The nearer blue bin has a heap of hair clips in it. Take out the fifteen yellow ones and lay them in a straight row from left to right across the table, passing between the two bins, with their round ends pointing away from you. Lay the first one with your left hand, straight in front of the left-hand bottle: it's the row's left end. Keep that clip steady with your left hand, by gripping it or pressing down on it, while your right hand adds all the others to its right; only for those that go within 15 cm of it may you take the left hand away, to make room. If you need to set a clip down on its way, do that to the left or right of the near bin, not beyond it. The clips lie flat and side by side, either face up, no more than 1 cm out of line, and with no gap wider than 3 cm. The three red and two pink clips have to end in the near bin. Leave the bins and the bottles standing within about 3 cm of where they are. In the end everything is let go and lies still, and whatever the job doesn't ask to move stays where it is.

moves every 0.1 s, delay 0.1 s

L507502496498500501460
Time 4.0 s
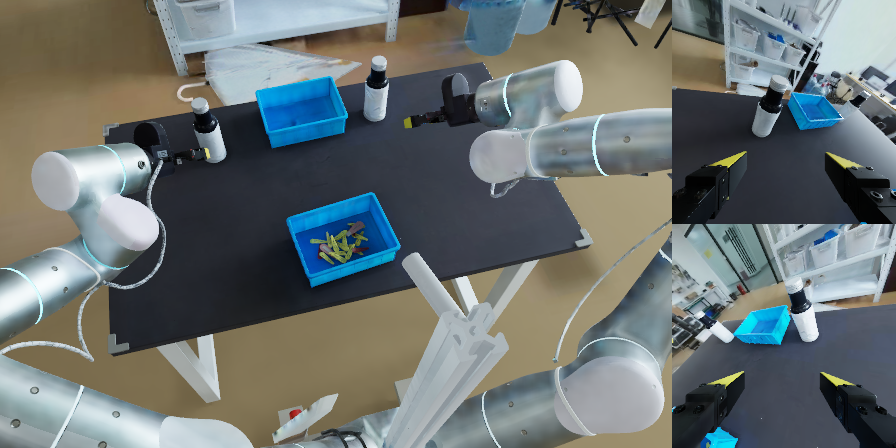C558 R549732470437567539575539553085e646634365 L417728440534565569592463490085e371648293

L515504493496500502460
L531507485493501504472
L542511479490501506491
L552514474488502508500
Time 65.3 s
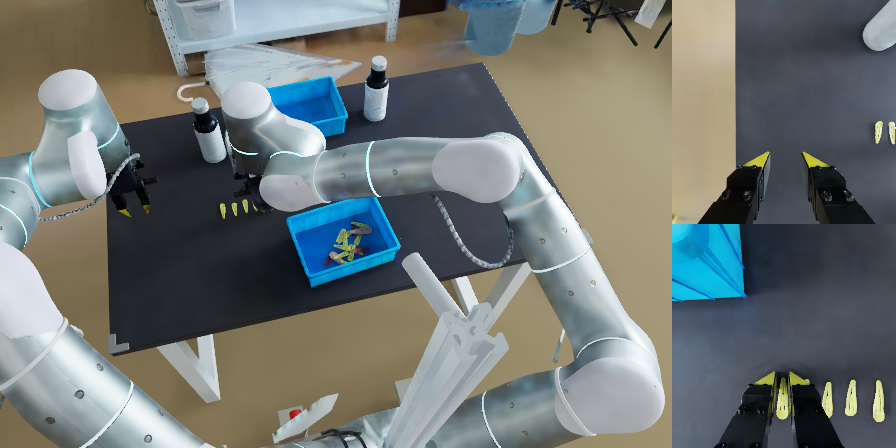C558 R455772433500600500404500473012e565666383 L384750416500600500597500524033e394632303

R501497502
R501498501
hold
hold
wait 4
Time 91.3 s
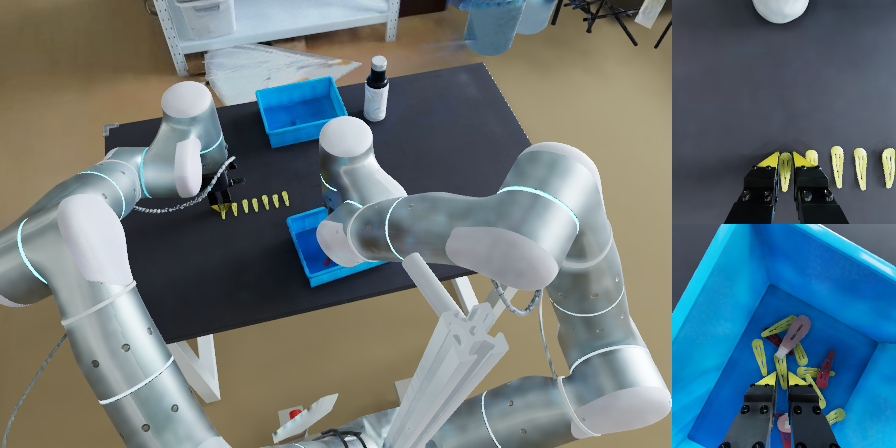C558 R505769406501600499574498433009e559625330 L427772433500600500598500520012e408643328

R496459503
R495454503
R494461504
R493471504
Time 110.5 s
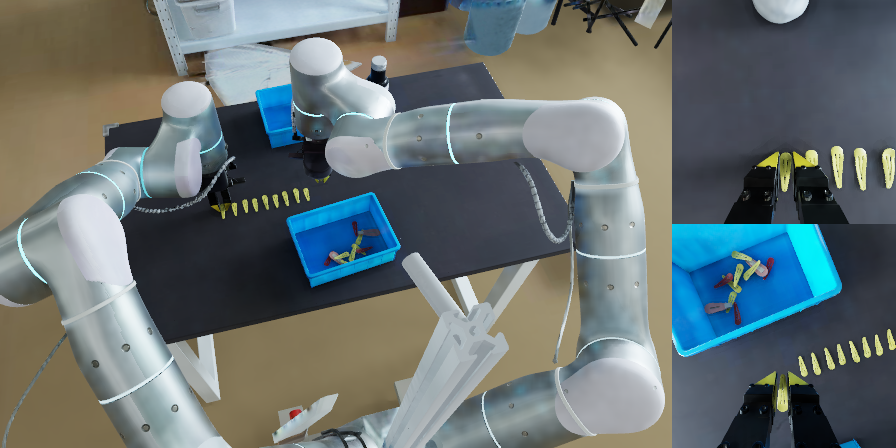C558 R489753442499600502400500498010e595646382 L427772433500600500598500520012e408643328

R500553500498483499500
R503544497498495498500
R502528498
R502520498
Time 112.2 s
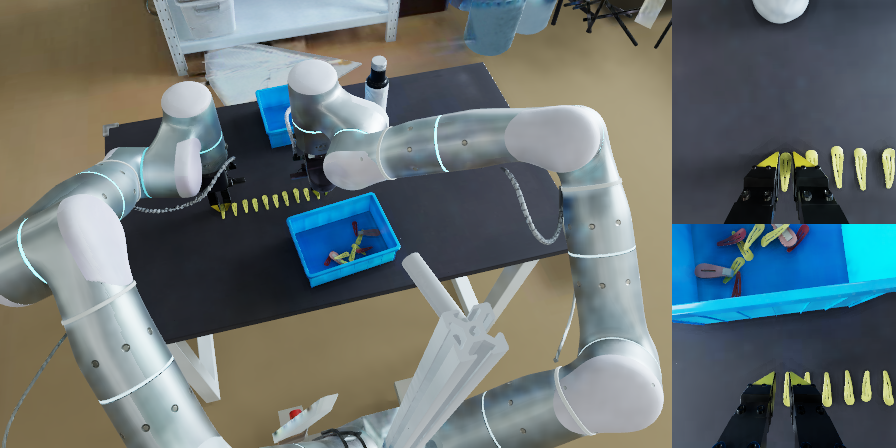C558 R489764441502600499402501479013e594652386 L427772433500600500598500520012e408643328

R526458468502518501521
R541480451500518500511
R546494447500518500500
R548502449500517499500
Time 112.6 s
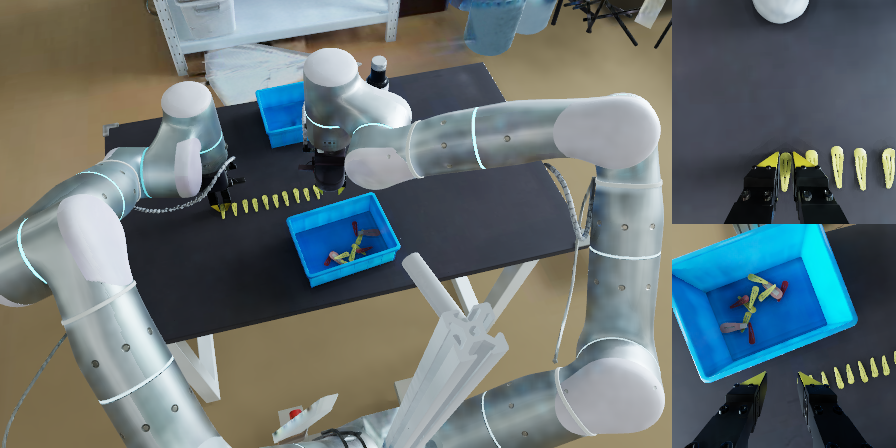C558 R498750428499600500400499507034e606639378 L427772433500600500598500520012e408643328

R545502453500515498500
R533501465500510499500
R522500477500506500500
R512500490500503500500
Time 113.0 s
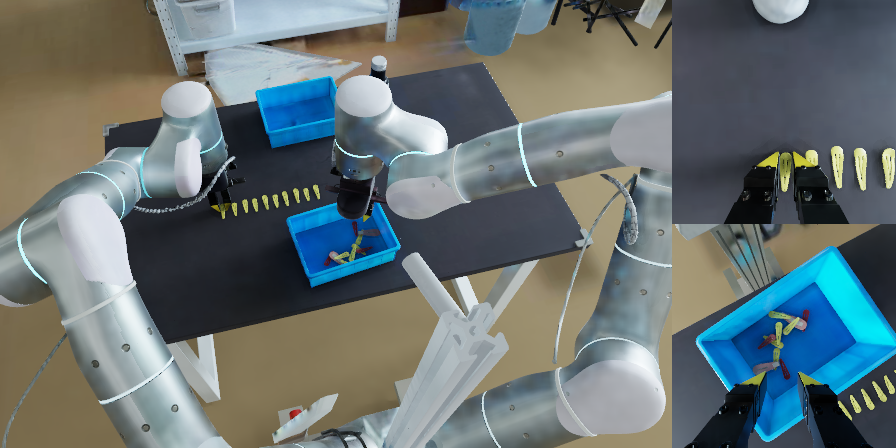C558 R512750412500600500404500527034e619632371 L427772433500600500598500520012e408643328

R505500497
hold
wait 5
R500508499500500500494
R499517497500500500494
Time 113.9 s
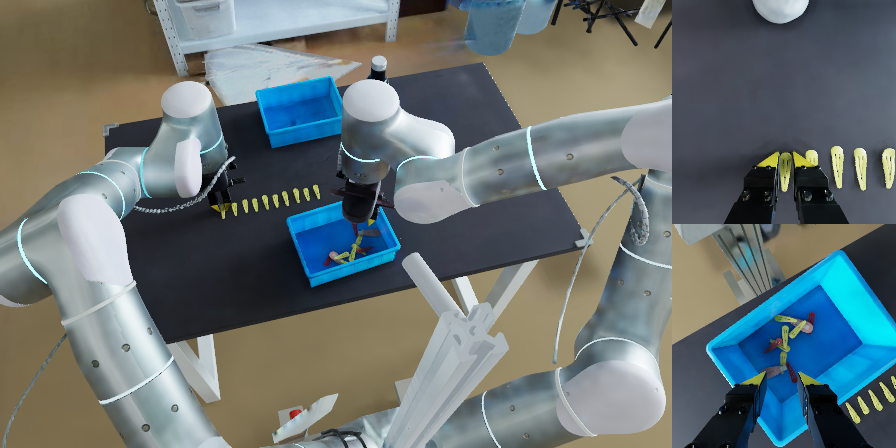C558 R514750410499600500404499528033e621631370 L427772433500600500598500520012e408643328

R500534493
R501547491
R504545492499499497500
R506536494498499497500
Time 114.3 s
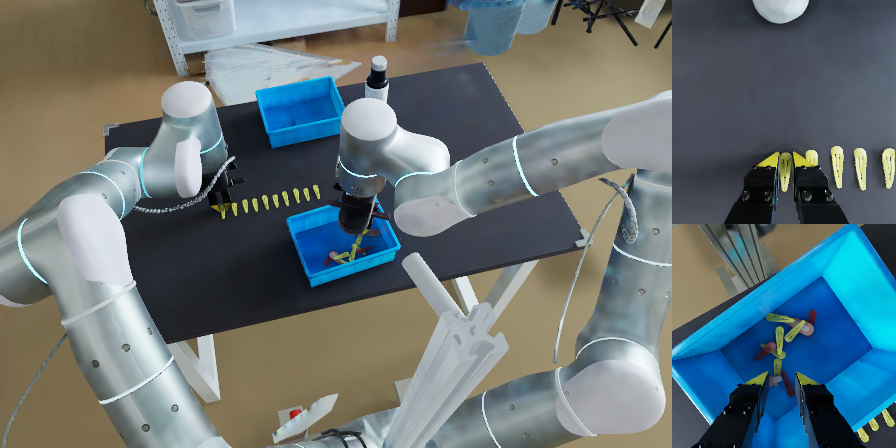C558 R512761409498600501404498528029e617633373 L427772433500600500598500520012e408643328

R503524497
R503518499
R502512499
R502508499
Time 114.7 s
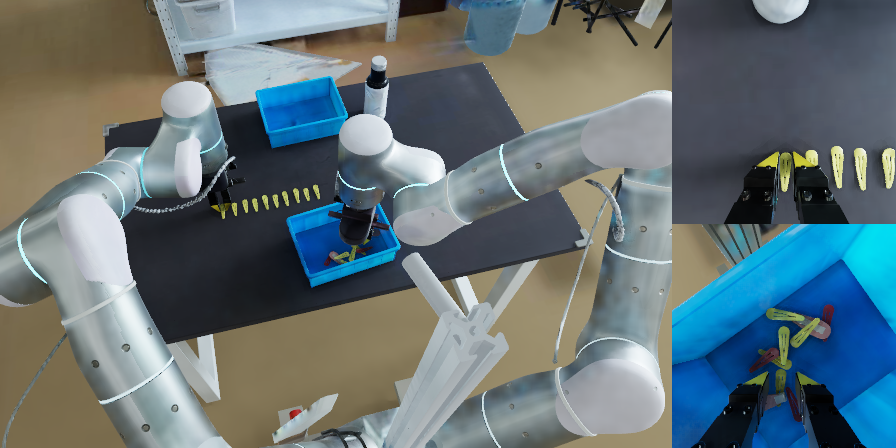C558 R513769408500600500404500527029e613636376 L427772433500600500598500520012e408643328

R501505500500500500480
R501504500500500500480
R502503499500500500491
R501502499
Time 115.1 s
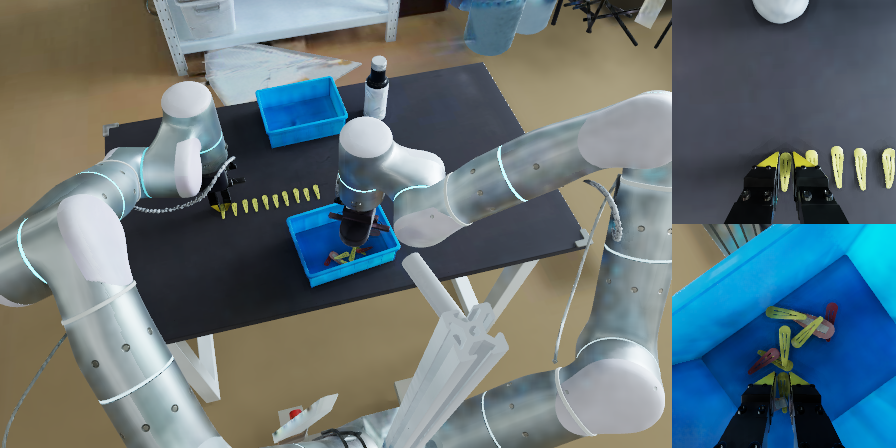C558 R513771408500600501404499527012e612636376 L427772433500600500598500520012e408643328

R501497496
R500492494
R496483488
R491475484
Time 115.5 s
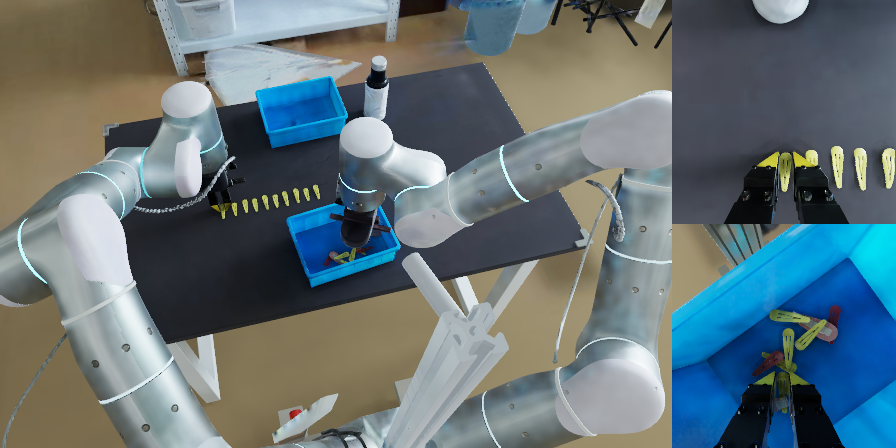C558 R514770407501600500404501528012e613635375 L427772433500600500598500520012e408643328

R491461489
R494452496
R492456503
R492464504
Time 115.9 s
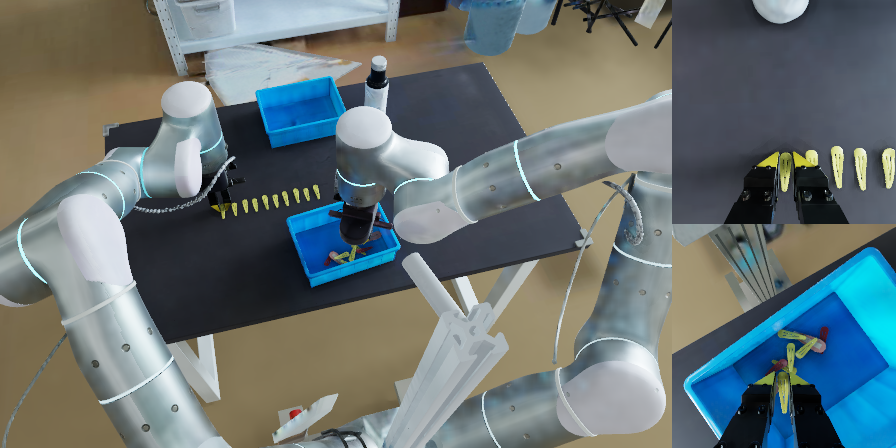C558 R513757403502600499404502527012e617631371 L427772433500600500598500520012e408643328

R495481502
R496491502
R497496501
R498497500
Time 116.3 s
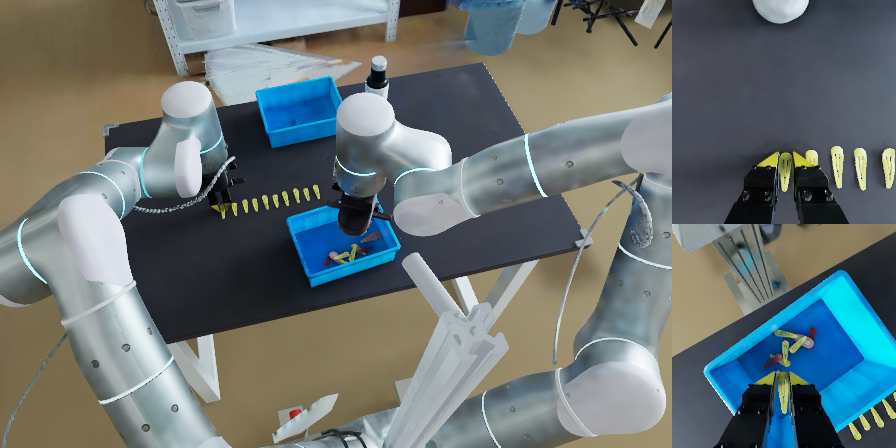C558 R512751403500600500404500527012e620630369 L427772433500600500598500520012e408643328

R498497500
R498497500
R498498500
R499498500
R499499501
hold
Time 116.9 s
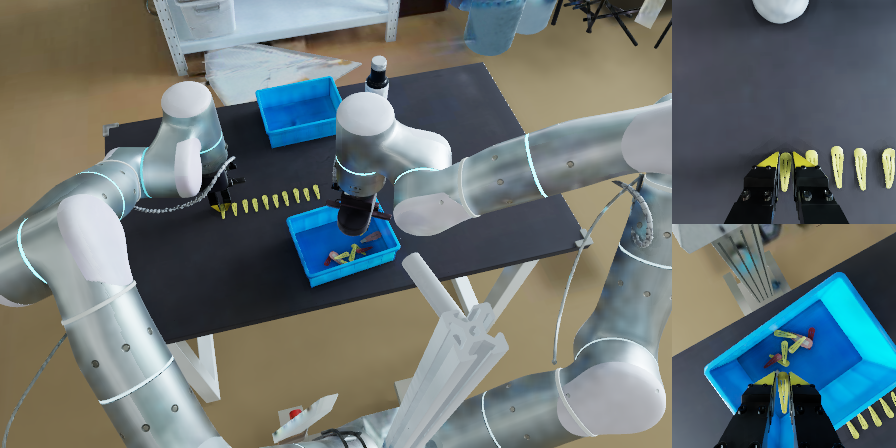C558 R512751403500600500404500527012e620630368 L427772433500600500598500520012e408643328

hold
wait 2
R499500504500506499500
R497500507500512500500
R493501517500522500500
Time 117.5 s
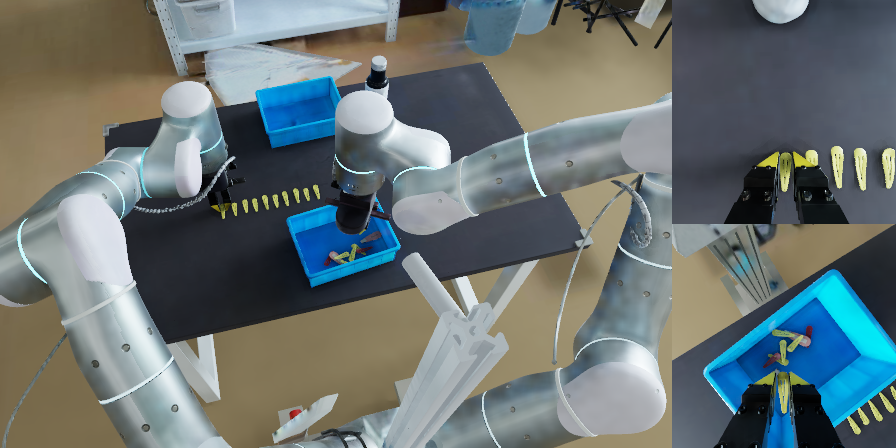C558 R511750404500600500406500533012e618629368 L427772433500600500598500520012e408643328

R491502524500531500500
R488501531500538499500
R487500534500543499500
R485500537501544499500
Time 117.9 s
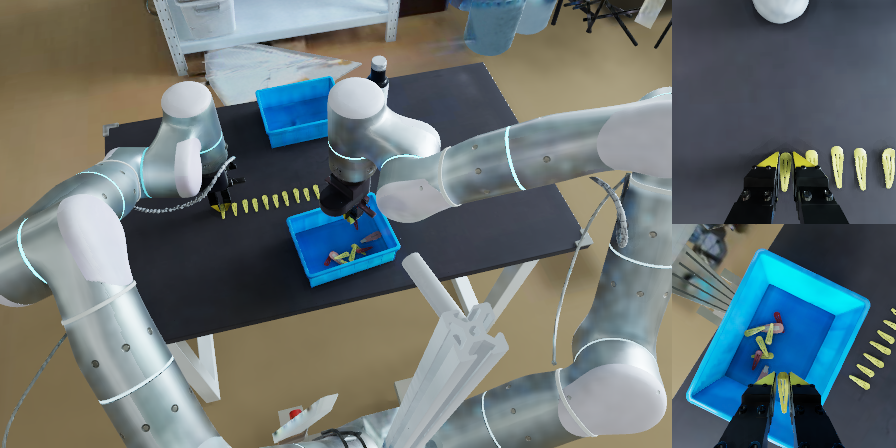C558 R507750413500600499435501576012e611629368 L427772433500600500598500520012e408643328

R486501538501544499500
R486501538501544499500
R486500538501544499500
R486500538501544499500
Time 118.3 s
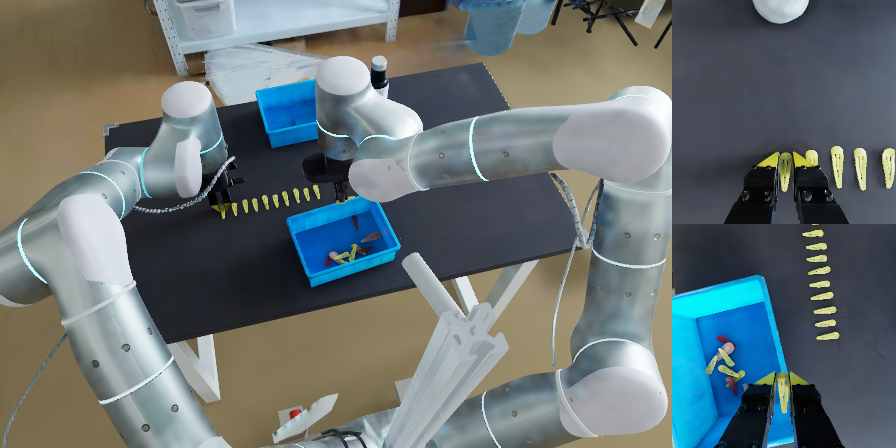C558 R502750426500600499498501600012e597630367 L427772433500600500598500520012e408643328

R486500538501544499500
R486501538502544499500
R486502538502544499500
R488510534501544499500
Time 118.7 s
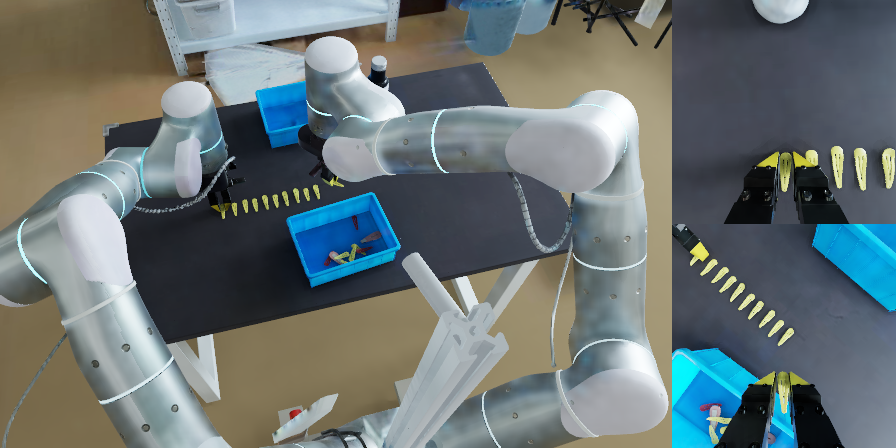C558 R496750439499600499562501578012e583633366 L427772433500600500598500520012e408643328

R489517532501543499500
R495535520501537498500
R499549511501531498500
R503547502500517498500
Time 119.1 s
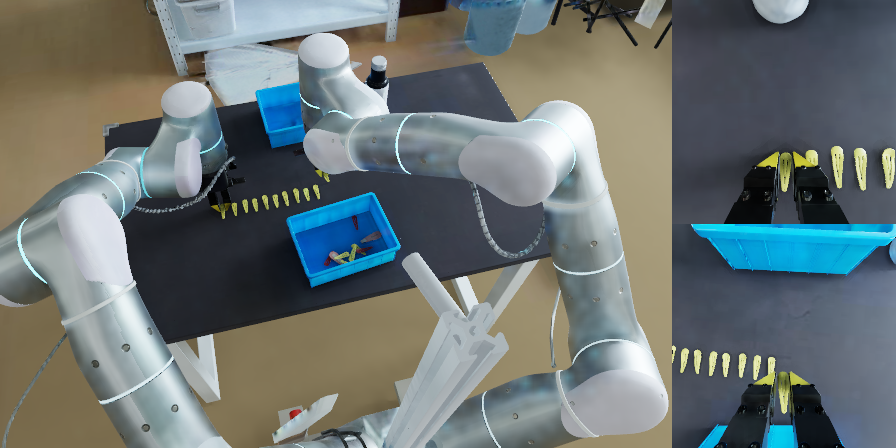C558 R491759449498600500596502527012e570639367 L427772433500600500598500520012e408643328

R505537500500504498500
R505524500
R505517499
R504510500499501499505
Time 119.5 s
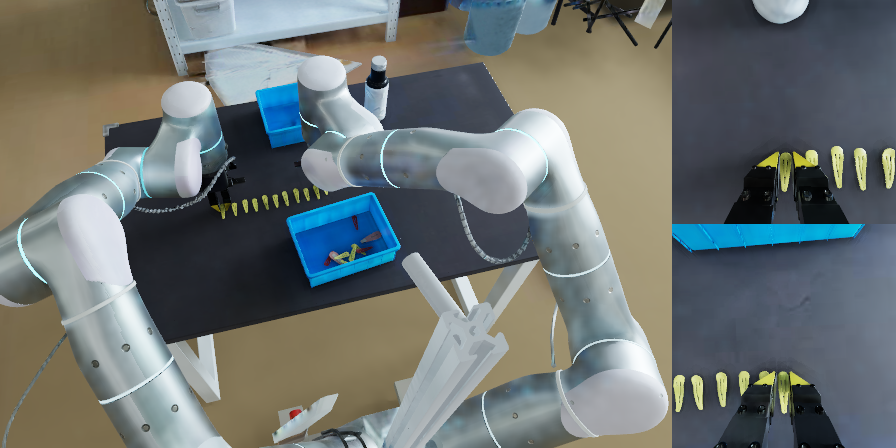C558 R491770449499600501598501519012e564644367 L427772433500600500598500520012e408643328

R503505500499501499505
R502501501
R502497501
R502498500
